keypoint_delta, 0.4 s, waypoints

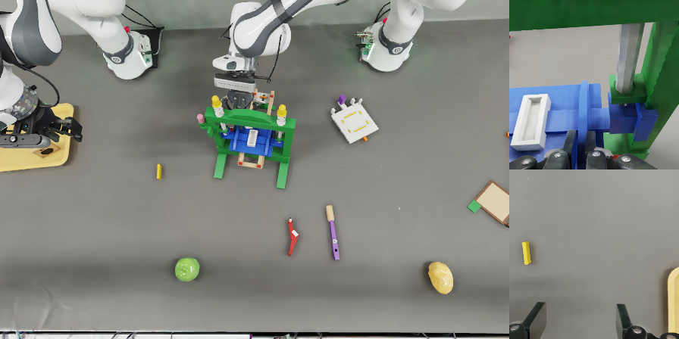R -554 758 357, 0 100 0, -100 0 0, 60. L -88 896 458, -12 70 -71, -98 2 18, 9. Camera 1061, -4 95 32, 100 4 0

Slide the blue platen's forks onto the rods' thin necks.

R500500500505500500496500500 L498510497510498495493498498
